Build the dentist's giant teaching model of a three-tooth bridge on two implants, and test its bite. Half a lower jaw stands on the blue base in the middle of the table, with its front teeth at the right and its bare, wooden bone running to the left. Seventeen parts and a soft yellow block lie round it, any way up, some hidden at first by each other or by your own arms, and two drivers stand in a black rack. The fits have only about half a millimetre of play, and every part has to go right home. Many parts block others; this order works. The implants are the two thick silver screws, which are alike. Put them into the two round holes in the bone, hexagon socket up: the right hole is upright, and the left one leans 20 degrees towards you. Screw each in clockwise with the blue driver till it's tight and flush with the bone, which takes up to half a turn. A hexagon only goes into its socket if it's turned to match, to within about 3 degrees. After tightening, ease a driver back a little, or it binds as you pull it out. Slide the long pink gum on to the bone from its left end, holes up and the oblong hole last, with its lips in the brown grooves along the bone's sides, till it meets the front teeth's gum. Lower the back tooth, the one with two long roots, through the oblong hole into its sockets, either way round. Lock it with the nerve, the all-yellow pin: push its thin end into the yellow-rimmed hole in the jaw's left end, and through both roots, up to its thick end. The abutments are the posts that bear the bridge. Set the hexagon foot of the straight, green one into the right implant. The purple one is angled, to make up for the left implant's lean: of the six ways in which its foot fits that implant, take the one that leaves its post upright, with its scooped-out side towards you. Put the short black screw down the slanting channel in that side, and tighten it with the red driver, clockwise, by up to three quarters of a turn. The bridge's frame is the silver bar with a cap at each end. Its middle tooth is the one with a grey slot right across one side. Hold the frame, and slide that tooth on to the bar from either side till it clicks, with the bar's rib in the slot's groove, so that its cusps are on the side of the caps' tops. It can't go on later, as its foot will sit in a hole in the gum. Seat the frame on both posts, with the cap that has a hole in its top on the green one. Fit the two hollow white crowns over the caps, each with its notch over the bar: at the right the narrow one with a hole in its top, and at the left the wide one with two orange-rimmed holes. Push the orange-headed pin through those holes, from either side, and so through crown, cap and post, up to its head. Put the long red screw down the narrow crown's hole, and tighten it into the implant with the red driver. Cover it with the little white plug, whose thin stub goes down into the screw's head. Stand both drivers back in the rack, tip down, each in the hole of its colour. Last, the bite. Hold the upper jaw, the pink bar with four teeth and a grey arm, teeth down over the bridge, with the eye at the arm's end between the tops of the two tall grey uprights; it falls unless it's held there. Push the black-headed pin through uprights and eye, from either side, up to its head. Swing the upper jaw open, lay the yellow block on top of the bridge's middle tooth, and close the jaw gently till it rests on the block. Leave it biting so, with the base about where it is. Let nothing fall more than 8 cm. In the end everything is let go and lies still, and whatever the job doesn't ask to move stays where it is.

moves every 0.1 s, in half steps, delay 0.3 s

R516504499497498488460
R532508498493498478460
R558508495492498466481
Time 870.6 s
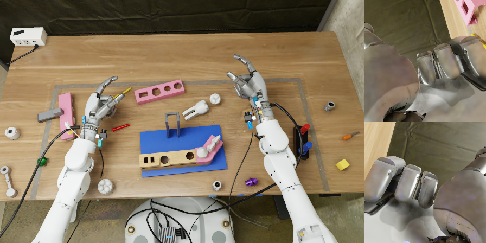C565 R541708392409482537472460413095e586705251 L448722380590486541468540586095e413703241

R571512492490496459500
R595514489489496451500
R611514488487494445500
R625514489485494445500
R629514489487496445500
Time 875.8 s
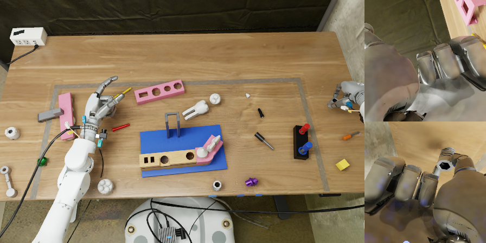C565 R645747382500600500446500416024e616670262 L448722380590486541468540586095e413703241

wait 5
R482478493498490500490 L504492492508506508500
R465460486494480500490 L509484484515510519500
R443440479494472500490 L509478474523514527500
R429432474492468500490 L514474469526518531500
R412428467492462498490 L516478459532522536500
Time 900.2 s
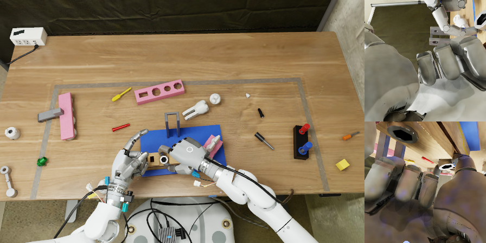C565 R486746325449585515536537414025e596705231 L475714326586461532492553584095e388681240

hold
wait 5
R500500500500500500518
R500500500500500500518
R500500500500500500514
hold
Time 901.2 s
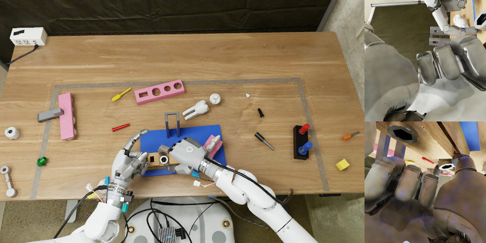C565 R486746325450585515536536414025e596705231 L475714326586461532492553584095e388681240

R502494500
R502490498
R506484498
R508480498
R514472499
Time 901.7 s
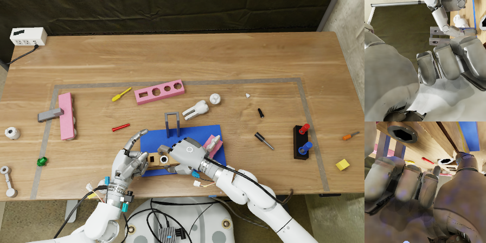C565 R486746325450585515536536414036e596705231 L475714326586461532492553584095e388681240

R516464497
R534462500
R550462501
R574458502
R590454501
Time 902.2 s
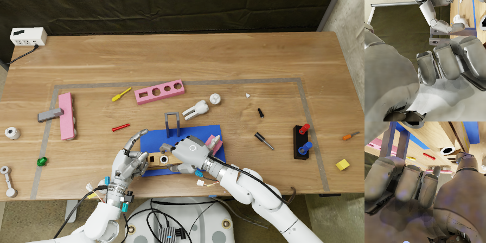C565 R488740324450585514536536414036e598703230 L475714326586461532492553584095e388681240

R610454502
R622454501
R632458499496512506500
R636464499489522513500
R637478493483532519500
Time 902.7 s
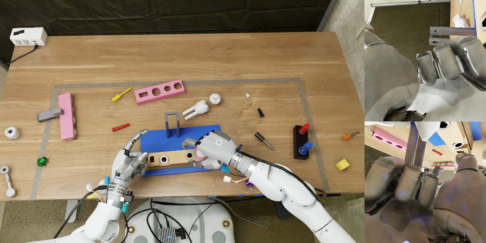C565 R510727324449585514536536414036e612691224 L475714326586461532492553584095e388681240

R639482493481540523500
R639486491479544523500
R639486493481544521500
R639490493483544519500
R638492495485546519500
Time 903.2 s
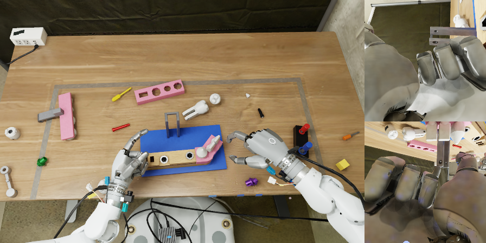C565 R542717325440578519508530405036e618679207 L475714326586461532492553584095e388681240

R638500497487546517500
R636504499487546515500
R636514503487548513500
R632520505489550511500
R620532508489550509500
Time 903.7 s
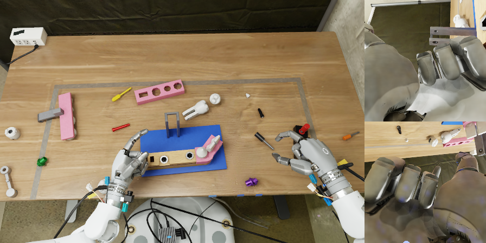C565 R577715325437570534466515407036e612677188 L475714326586461532492553584095e388681240

R612540512492548508500
R585546515494542506500
R563550517496536504500
R519546521498520502500
R489538525
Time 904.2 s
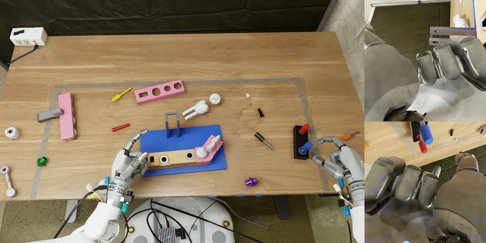C565 R609724327451570552429502430036e606680181 L475714326586461532492553584095e388681240

R485520517
R496506508
R502498504
hold
hold
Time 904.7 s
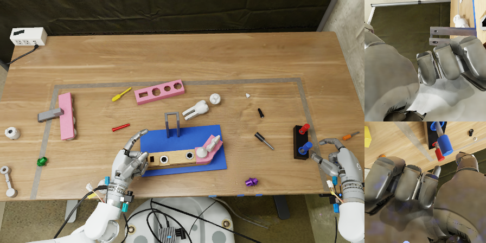C565 R613733330457571556421500439036e603686184 L475714326586461532492553584095e388681240

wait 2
R497514512502494500500
R493528524502486502500
R491534526500490502500
R489532523
R485526517
R487520513
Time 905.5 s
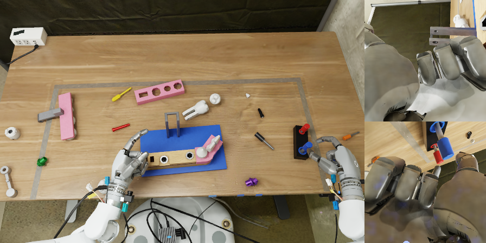C565 R612737333454570555424500435036e604687188 L475714326586461532492553584095e388681240

R492508508
R496500504
R500498502500500500462
R500498502500500500462
R500500500500500500486
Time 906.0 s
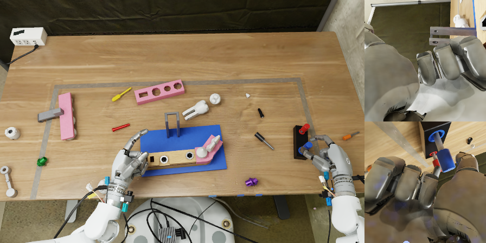C565 R610742336453570554424500435036e604690192 L475714326586461532492553584095e388681240

R498498500500500500486
R498498500500500500486
hold
hold
R500494500
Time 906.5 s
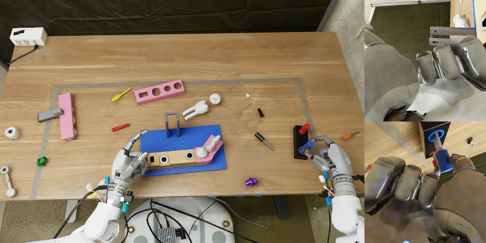C565 R610742337453570554424500435018e604690192 L475714326586461532492553584095e388681240

R500490500
R500478500
R502470500
R502456498
R502448498
R500464500
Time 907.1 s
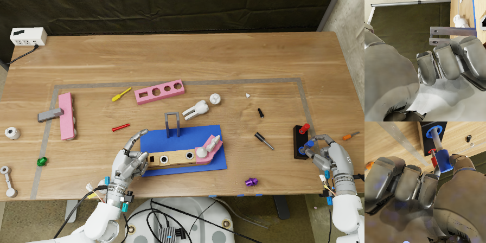C565 R610740337453570554424500435018e604690192 L475714326586461532492553584095e388681240

R500488498
hold
hold
hold
hold
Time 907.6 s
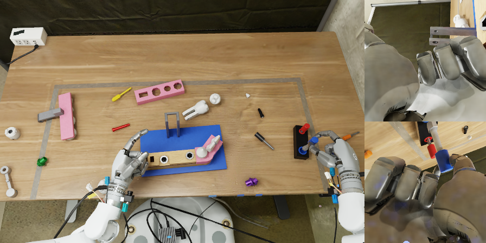C565 R610731337453570554424500435018e605687190 L475714326586461532492553584095e388681240

R496472500 L490486499500504500500
R492446500 L480470499500508500500
R470418498 L508464504500520502500
R452408495 L542464506500532502500
R426398494 L560470507502534500500
R412394493 L562478509502530500500
R394400490 L552488507502526500500
